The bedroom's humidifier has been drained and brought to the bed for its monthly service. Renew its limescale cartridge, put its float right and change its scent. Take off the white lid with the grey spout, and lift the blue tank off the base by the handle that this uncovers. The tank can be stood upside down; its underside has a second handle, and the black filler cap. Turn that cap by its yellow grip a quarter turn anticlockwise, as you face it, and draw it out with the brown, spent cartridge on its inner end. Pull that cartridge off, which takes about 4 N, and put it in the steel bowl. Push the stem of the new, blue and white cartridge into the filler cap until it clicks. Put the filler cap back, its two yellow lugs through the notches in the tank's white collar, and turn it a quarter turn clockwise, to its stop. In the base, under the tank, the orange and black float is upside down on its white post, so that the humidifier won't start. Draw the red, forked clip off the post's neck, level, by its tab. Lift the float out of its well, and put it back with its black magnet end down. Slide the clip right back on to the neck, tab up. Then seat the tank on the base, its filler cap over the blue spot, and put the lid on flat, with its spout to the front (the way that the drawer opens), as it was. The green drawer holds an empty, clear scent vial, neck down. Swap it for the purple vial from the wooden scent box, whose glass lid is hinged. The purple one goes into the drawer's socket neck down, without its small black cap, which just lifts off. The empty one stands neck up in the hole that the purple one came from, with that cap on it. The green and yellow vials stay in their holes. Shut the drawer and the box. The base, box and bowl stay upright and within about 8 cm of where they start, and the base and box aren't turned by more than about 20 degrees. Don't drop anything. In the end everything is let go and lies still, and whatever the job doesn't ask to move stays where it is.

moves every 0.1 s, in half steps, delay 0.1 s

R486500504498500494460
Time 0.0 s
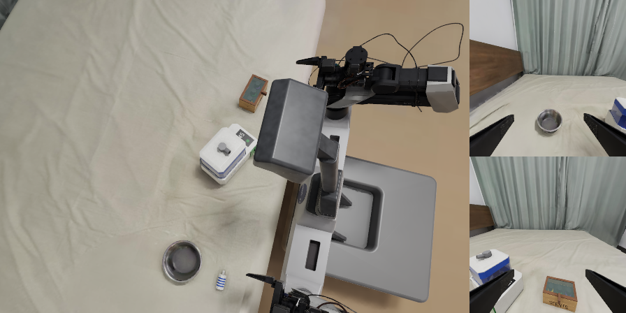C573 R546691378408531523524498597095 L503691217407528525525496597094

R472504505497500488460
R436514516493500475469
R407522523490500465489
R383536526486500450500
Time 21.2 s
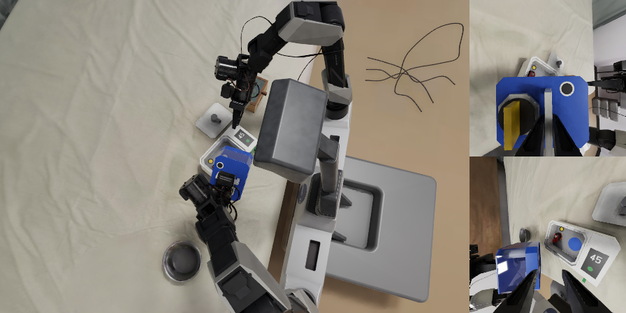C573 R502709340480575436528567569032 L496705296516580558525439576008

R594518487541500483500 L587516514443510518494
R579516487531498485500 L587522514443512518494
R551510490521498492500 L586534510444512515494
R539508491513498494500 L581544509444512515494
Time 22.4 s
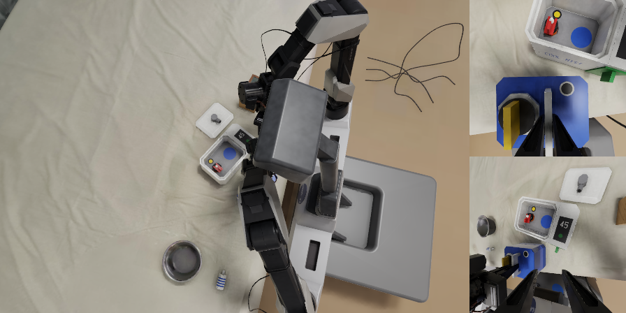C573 R522714338490593464537537585032 L520736298501600500538500592008

L501514496
L499508496
L499508496
L499508496
L501506496
L501506496
L499506498
L499504498
hold
L500502500500500500524
L500500500500500500524
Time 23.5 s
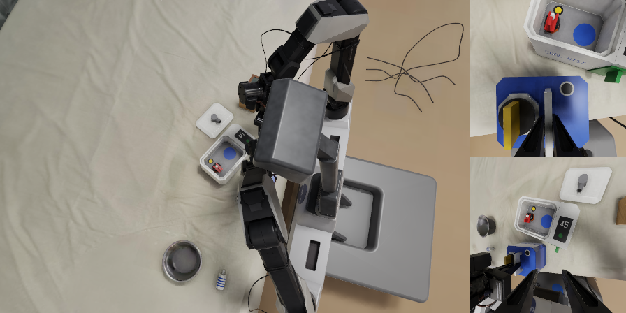C573 R522714338490593464537537585032 L520737298501600500538500592010

L499500498498500501518
hold
hold
hold
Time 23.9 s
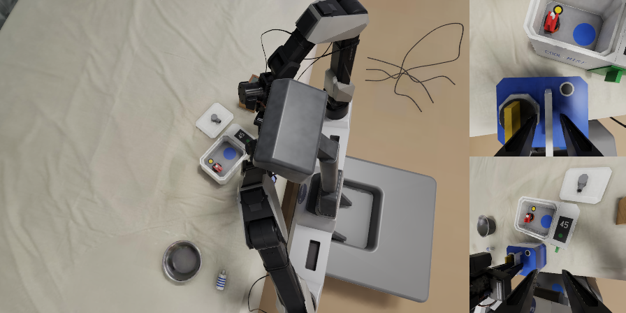C573 R522714338490593464537537585032 L520737297501600500539500592030

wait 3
L499478502502500501500
L499454504
L492434492509510504516
L482422480516522506516
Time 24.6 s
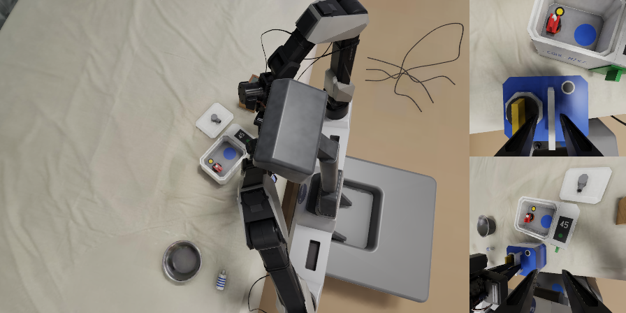C573 R522714338490593464537537585032 L520735296500600497539502592030

L460430445528542511509
L441442423540558516500
R495504481504500499500 L428444397545562519500
R489508459506500500500 L425438394549564522500
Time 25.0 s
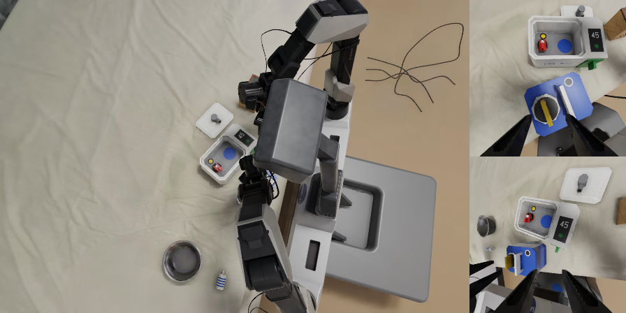C573 R521714338490593464537537585032 L513724287496598518572490569046

R490516418514498496500 L423438393551564521500
R494524388523496492500 L420440391550562524500
R495530360526492491500 L418444392546556525500
R497536352528492490500 L418450392542552524500
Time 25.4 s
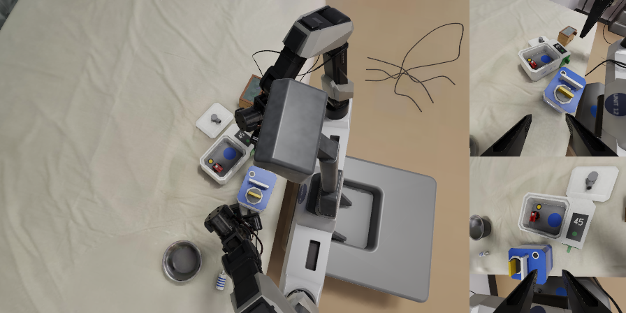C573 R518716323491597475540526588032 L502714268505586551598485514046

R497538354528492490500 L428462404534544518500
R496540358528492488500 L433472415528536513500
R499544382525494491500 L448490440516516504500
R498550403521496492500 L469500463508508500500
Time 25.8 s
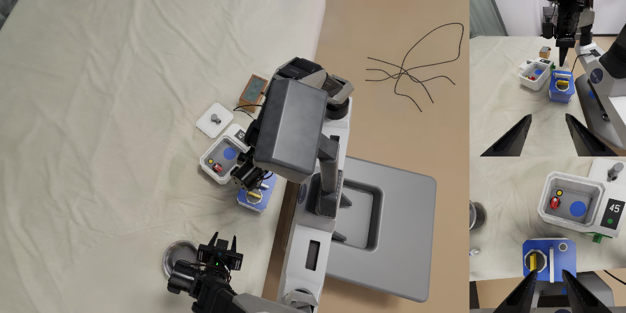C573 R516719300496600491539510591032 L492706254515573567598499478046

R502552448515496494500 L487500483
R498550478508498498500 L492500494
R500530500
R496510501
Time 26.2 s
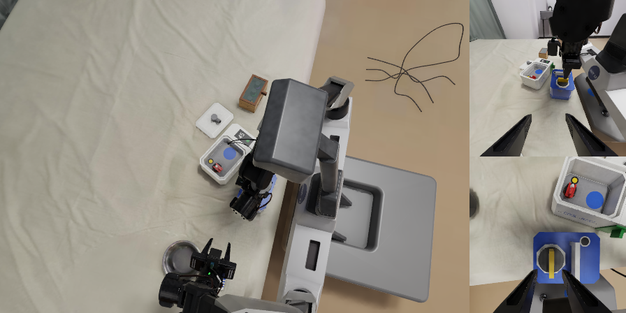C573 R516728287500600501537499593032 L488706250518571568597500474046

R497504503
R497502503
R495502504
R495502504
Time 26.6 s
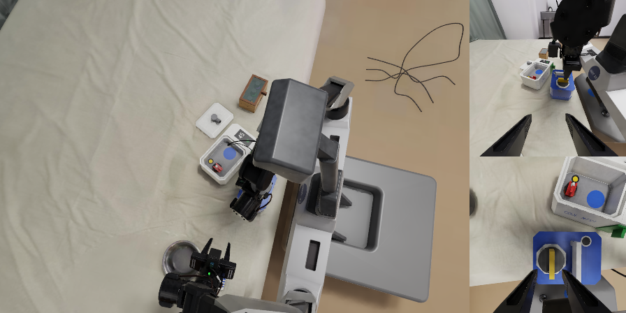C573 R516729287500600501537499593032 L488706250518570569597500475046

R497502503
hold
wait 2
R501508502498500501500
R501518504496502499500
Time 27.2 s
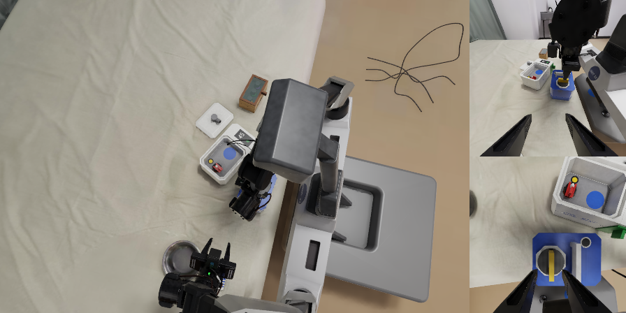C573 R515729287500600501538499593032 L488706250518570569597500475046

R504532507
R504540505
R505532503
R504522501
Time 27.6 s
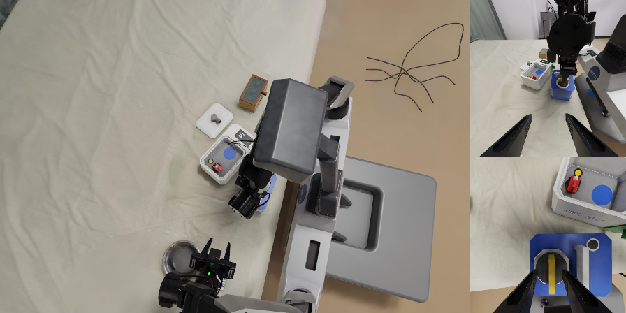C573 R515734288499600499539501592032 L488706250518570569597500475046

R502512501501498498482
R502506501499498498482
R502502499500500500489
hold
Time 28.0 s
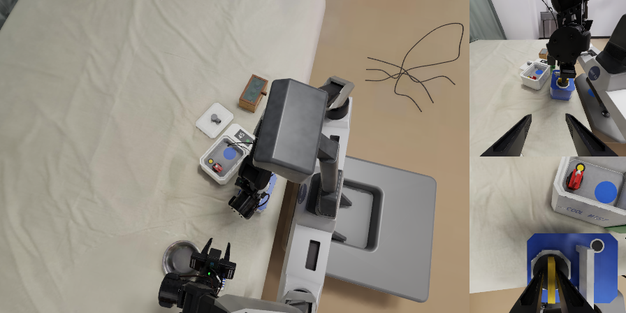C573 R515737288500600499538501593015 L488706250518570569597500475046

hold
hold
hold
R502500499500500500486
R500500500500500500486
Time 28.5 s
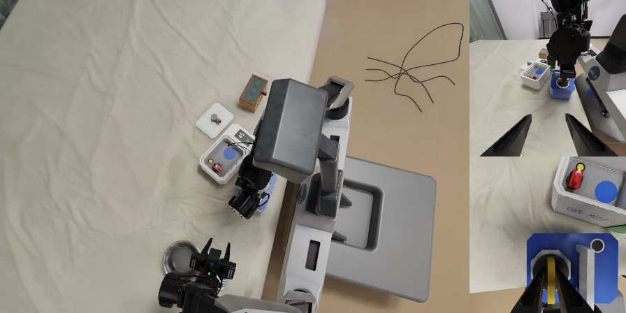C573 R515737288500600499538501593011 L488706250518570569597500475046

R500500500500500500494
R500500500500500500494
R500500500500500500494
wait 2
R500504500500492500494
R500508500500484500494
R500508500500482500494
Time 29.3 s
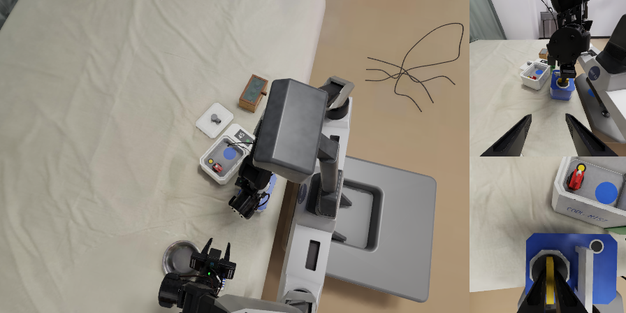C573 R516737288500600500536500593008 L488706250518570569597500475046

R500508500500484500494
R500508500500480500494
R502508499500476500494
R499506498500448500494
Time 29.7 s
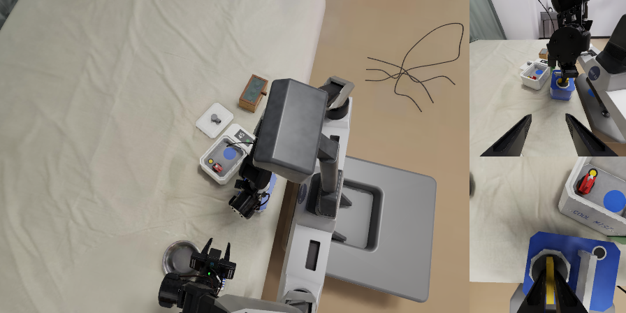C573 R515737288499600499522501598008 L488706250518570569597500475046

R498502499500424500494
R498502501500406500494
R501504502500396500493
R500504500500398500493
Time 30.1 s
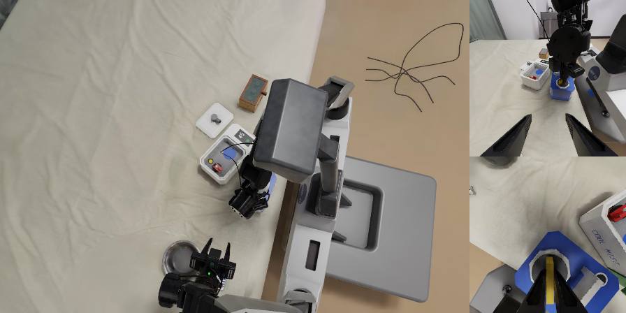C573 R515737288499600499472501596008 L488706250518570569597500475046

R498502501500402500493
R501502504502418499493
R504504507501434498493
R504504505501454498493
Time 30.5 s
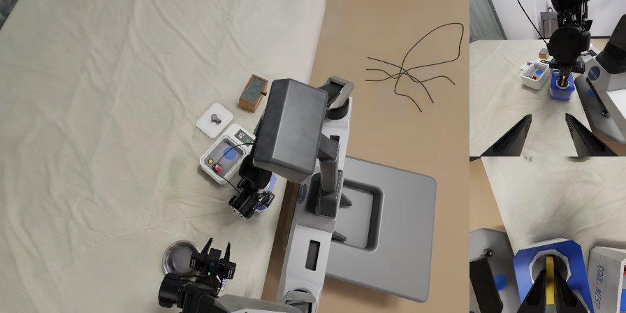C573 R515737288499600499414500551008 L488706250518570569597500475046

R501502504502472499493
R501502504502488499493
R501504504
R500490500
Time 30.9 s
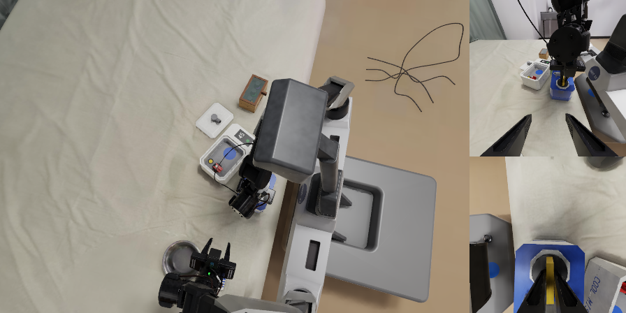C573 R515737288499600499406500535008 L488706250518570569597500475046

R499476498501500502493
R499466498
R499456498
R499438498
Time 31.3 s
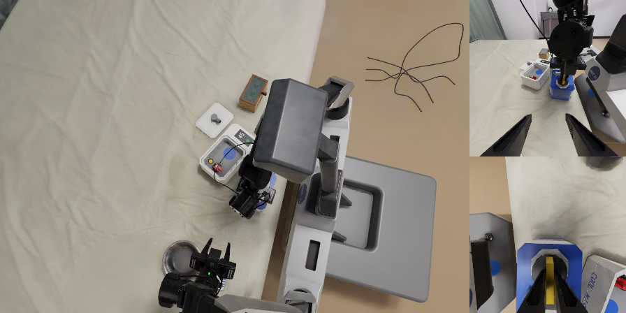C573 R515734288500600500407500535008 L488706250518570569597500475046

R499426498
R499414496
R498410494
R489432489488498503493
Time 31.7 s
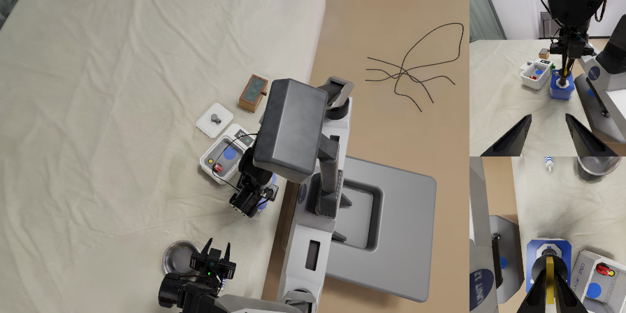C573 R516720288500600500407500536008 L488706250518570569597500475046

R481454484483496505493
R467472478469494508493
R454478469458496514493
R442476470451498518493
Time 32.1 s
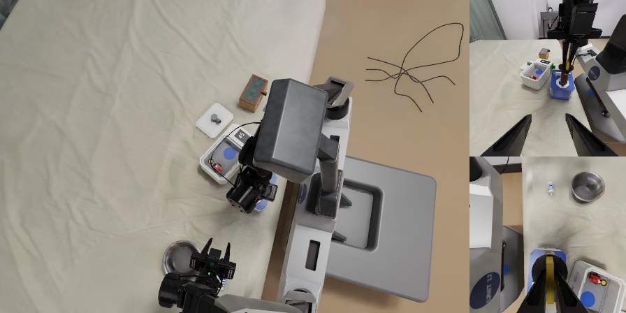C573 R511712283496599484405501532008 L488706250518570569597500475046

R437474467447496519493
R437474467447496519493 L504508505
R438478471448496516493 L508516512498500499500
R451484478460496513493 L510524520
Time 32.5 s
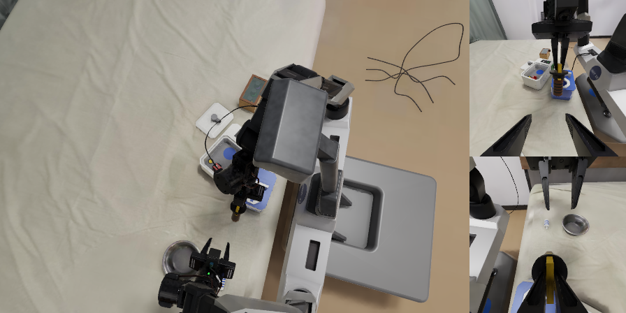C573 R500708275486585449404501527008 L488707250517570569597500475046

R458488484468498511493 L511526526
R474496488479498508493 L512522520
R484502494489500505493 L510516514
R493504498 L506508507
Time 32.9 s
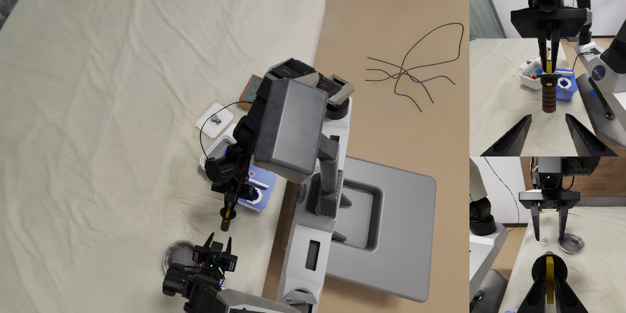C573 R494706271482572433403500526008 L489711254518571569597500475046

R498502499 L503504503
hold
hold
hold
L500506508
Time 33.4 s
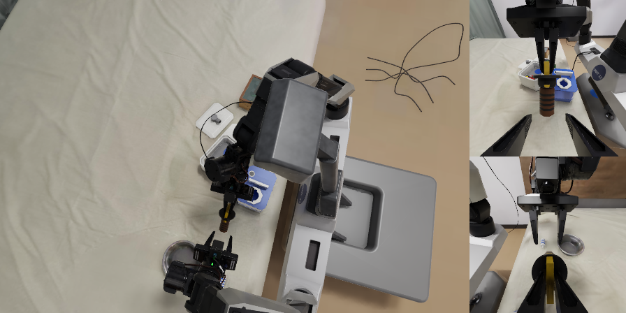C573 R493706271482571432403500526008 L489711254518571568597500475046

L500510516
L504518524
L508524529
L509526526
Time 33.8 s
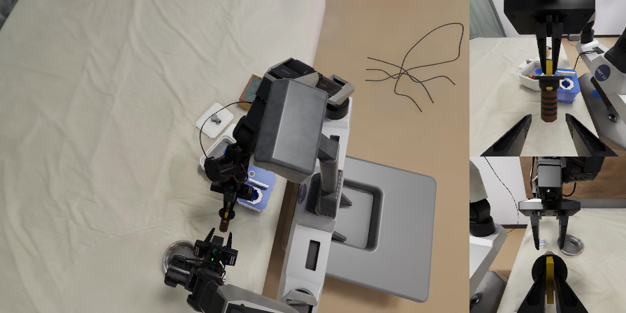C573 R493706271482571432403500526008 L489713257517571568597500476046

L511524524
L509518516
L507512511
L504506505500500500487
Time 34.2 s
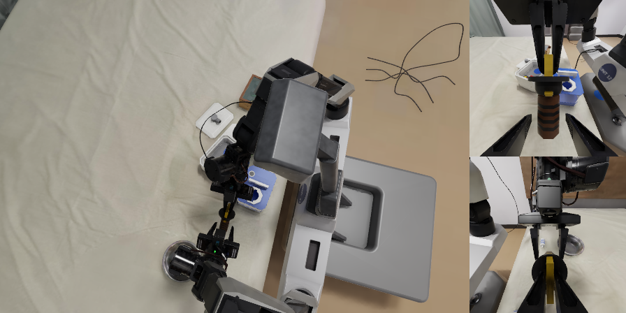C573 R493706271482571432403500526008 L490717262518571568597500475046

L501504502500500500487
L500502500500500500492
hold
hold
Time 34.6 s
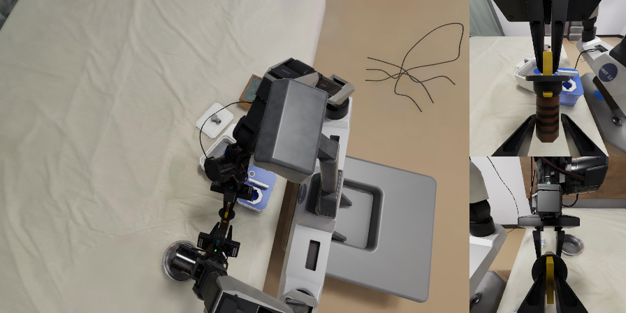C573 R493706271482571432403500526008 L491718262518571568597499475033

hold
hold
L500500500500500500483
L500500500500500500483
L500500500500500500490
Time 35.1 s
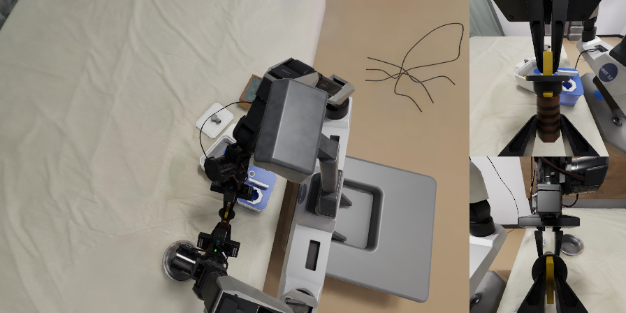C573 R493706271482571432403500526008 L491718262518571568597500475026

L500500500500500500491
L500500500500500500491
L500500500500500500491
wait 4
L498506492
L496514485
L494522479
L492530471
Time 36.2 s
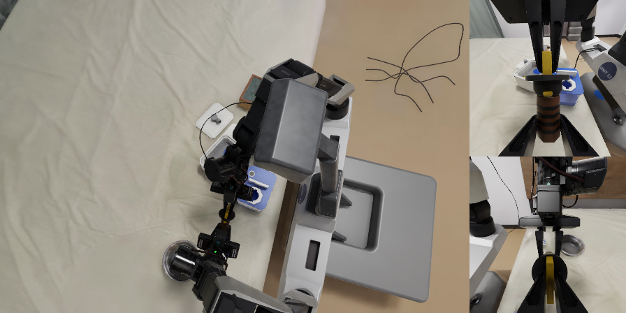C573 R493706270482571432403500525008 L491719261518570569597501474026

L480542456492498500490
L466554443486498502490
L439556436466496505490
L416550434451496509490
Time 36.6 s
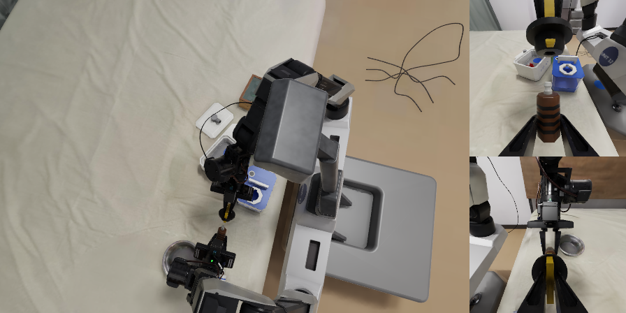C573 R493706270482571432403500525008 L486728252517577562596500474026

L405540441448500514490
L407540447448500514490
L413540449449500512490
L418540452453500511490
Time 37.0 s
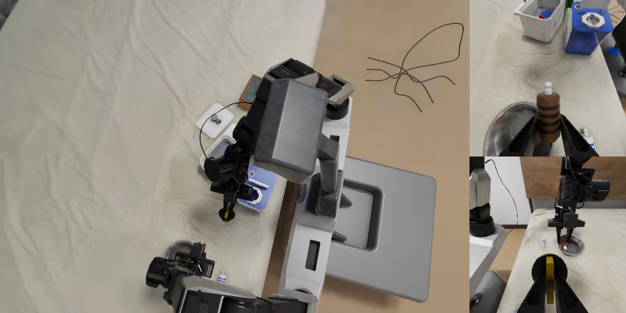C573 R493706270482571432403500525008 L468736239507595529597500475026

L433534460461500509490
L448530469469500507490
L468520480480500503490
L478512489488500501490
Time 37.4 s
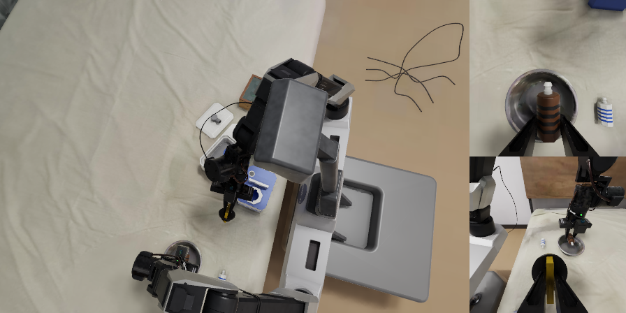C573 R493706270482571432403500525008 L455742231501600503597500475026

L491506496
L496502501
hold
hold
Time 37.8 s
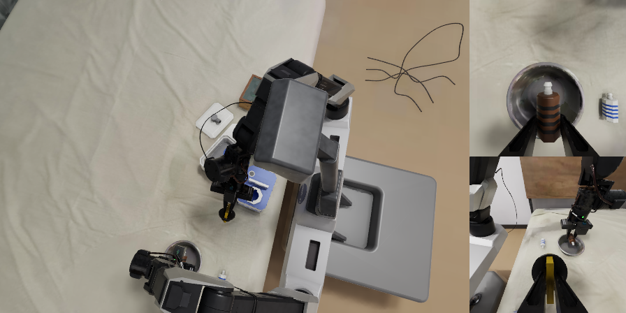C573 R493706270482571432403500525008 L454743230501600499597499475026

hold
L498516499
L497534497502498499490
L497562497
L501580498
L505572496
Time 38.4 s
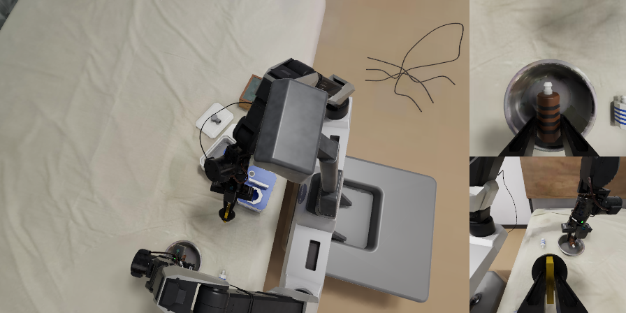C573 R493706270482571432403500525008 L452748230499600500597501475026

L509556495
L506536498
L502526499
L502514499
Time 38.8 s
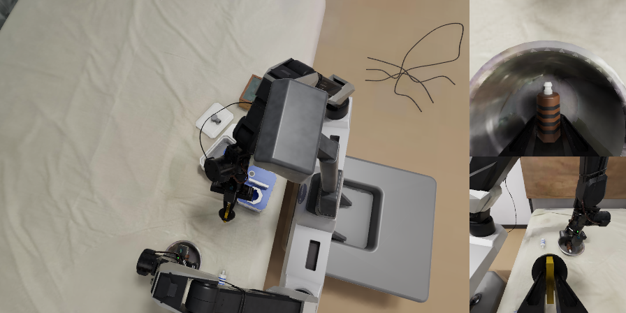C573 R493706270482571432403500525008 L453760230501600500597499475026

L502506499
hold
hold
L500500500500502500518
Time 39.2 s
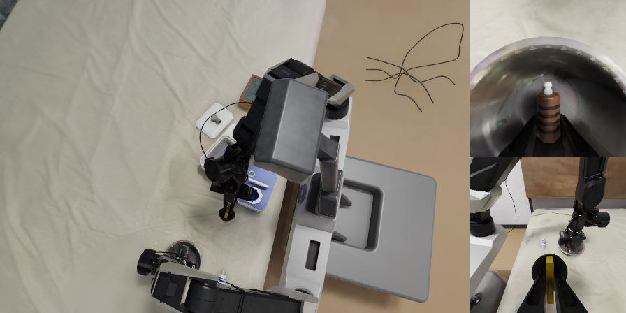C573 R493706270482571432403500525008 L453761230500600500597500475026

L500500500500502500518
L500500500500500500513
hold
hold
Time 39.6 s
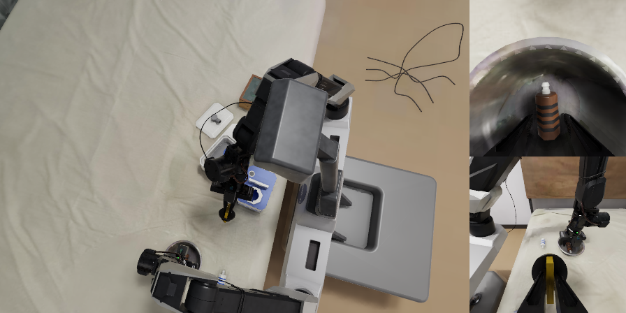C573 R493706270482571432403500525008 L453761230500600500597500475042

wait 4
L498480501
L494458502
L496426501
L490396503502500506500
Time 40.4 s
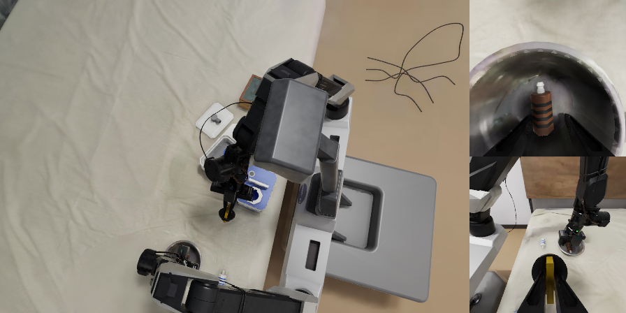C573 R493706270482571432403500525008 L454757229504600499597496475042

L514408490502500508500
L532430481502500508500
L576464460
L598484448
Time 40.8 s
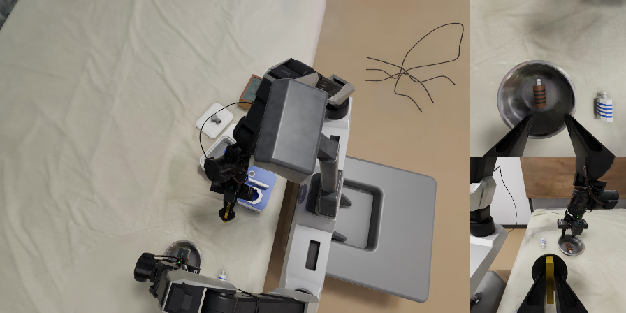C573 R493706270482571432403500525008 L458743227500600500597500474042

L618498439
L616498437501496502500
L590520450
L567540463
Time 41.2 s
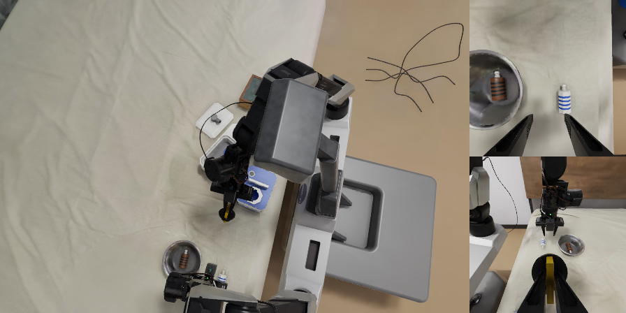C573 R493706270482571432403500525008 L478744218501600500597499474042

L533542485
L522536496500498494500
L504520501
L502510501
